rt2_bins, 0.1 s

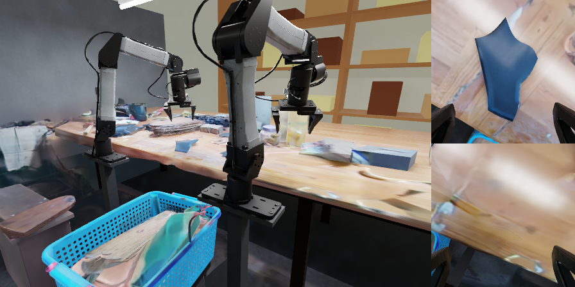R 277 -349 155, 20 11 -97, 46 -89 0, 97. L 317 177 139, 21 11 -97, 60 -80 4, 97. Camera -457 -561 316, 78 55 -28, 58 -82 -1

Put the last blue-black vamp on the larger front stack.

0 128 129 128 128 129 128 0 128 128 128 128 129 128 3
